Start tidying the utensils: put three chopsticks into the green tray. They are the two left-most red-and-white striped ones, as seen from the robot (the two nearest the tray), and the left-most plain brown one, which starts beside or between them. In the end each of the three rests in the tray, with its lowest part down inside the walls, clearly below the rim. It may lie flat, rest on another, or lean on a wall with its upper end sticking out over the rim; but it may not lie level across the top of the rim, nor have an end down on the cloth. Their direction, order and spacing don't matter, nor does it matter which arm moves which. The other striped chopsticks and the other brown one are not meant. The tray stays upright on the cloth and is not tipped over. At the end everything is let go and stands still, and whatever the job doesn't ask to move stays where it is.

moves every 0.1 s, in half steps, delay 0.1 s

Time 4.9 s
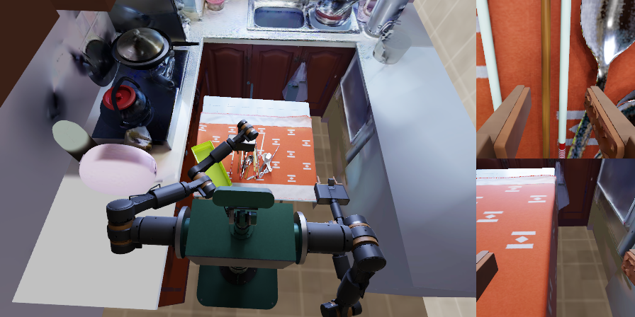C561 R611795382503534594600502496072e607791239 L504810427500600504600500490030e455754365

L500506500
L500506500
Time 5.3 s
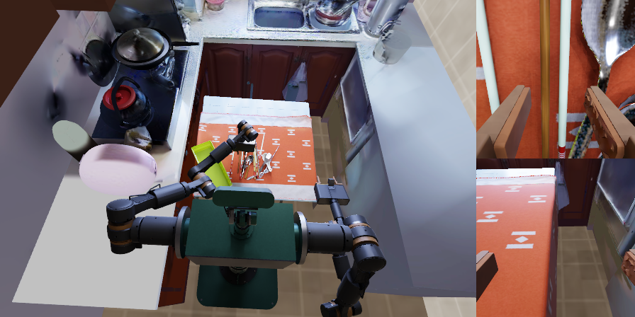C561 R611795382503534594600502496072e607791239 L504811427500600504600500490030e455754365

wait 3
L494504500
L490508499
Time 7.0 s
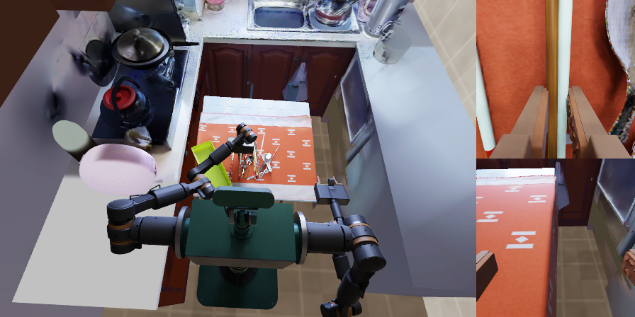C561 R611795382503534594600502496072e607791239 L503816427501600504600500490009e454757364

L500486500
L500472500
L490454497
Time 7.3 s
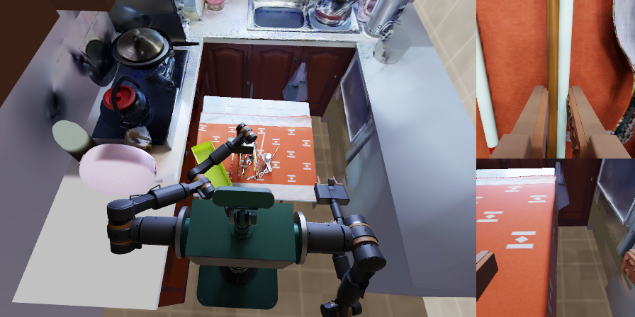C561 R611795382503534594600502496072e607791239 L502815426500600503600501490009e454757364

L479442491
L467440484
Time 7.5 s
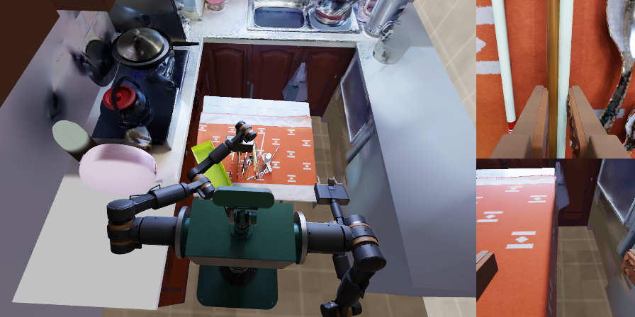C561 R611795382503534594600502496072e607791239 L501809425500600503600501490009e454757364

L455440478
L473468489
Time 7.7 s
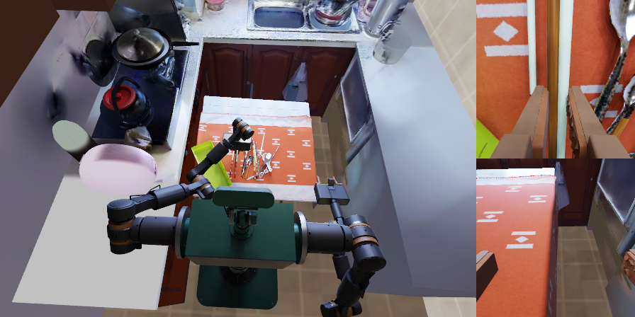C561 R611795382503534594600502496072e607791239 L497802423500600503600501490009e453759364

L496494498
hold
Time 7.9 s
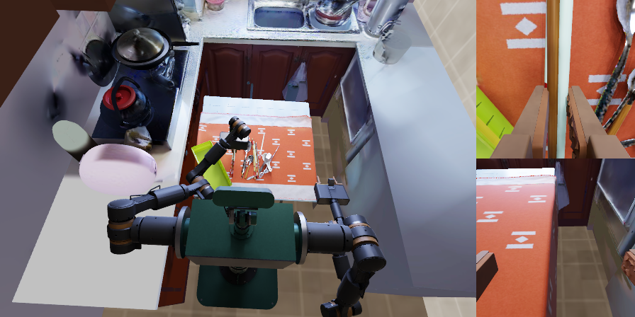C561 R611795382503534594600502496072e607791239 L494799423500600504600500491009e453760363

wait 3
L494500500e500504498
L478498497502492500492e497516490
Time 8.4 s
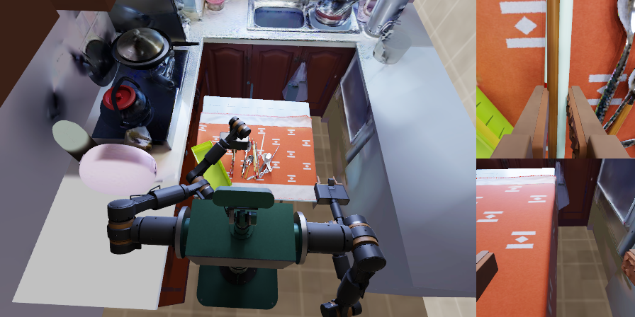C561 R611795382503534594600502496072e607791239 L494799423500600504600500490009e453761363

L455494490504480500492e495532480
L433496482502472498492e492544470
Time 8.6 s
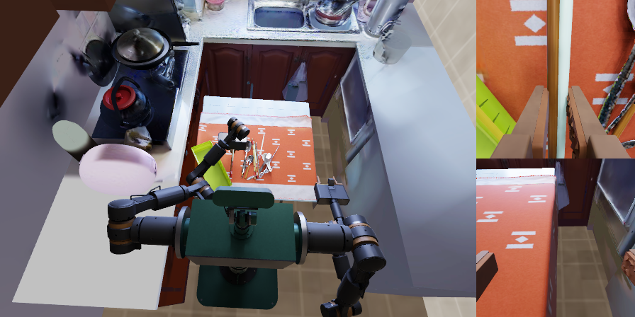C561 R611795382503534594600502496072e607791239 L491799422499600505600501495009e452763362

L416502472500466498493e492550462
L408506461500460498493e492550458
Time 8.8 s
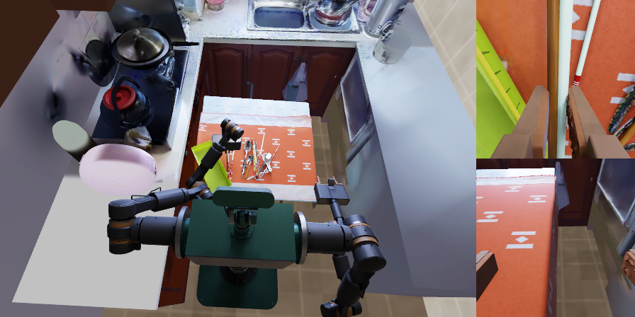C561 R611795382503534594600502496072e607791239 L485798421499600506600500503009e452767359

L405508451498458498493e492550456
L411512449496462500493e494542458
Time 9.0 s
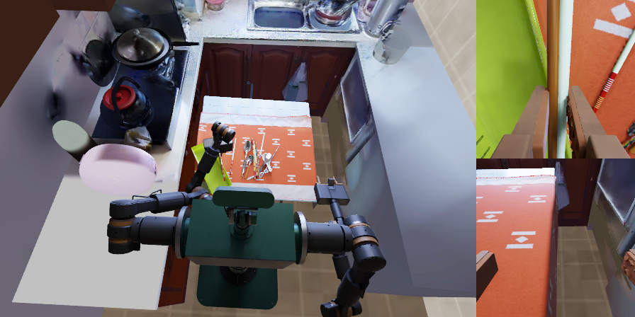C561 R611795382503534594600502496072e607791239 L472798415499600506597500522009e451773354

L429512456496470500493e494530466
L460508470498482498492e497520478
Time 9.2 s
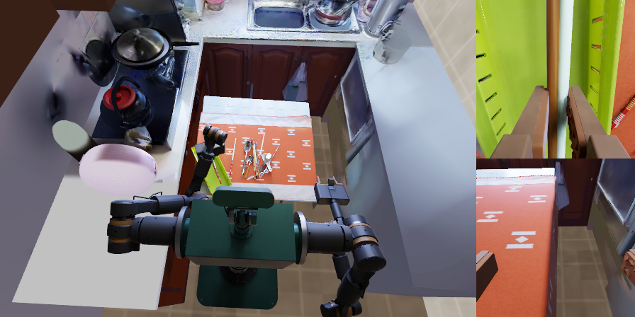C561 R611795382503534594600502496072e607791239 L464799411498600505594500533009e450777351

L487504489498492498492e500508492
hold
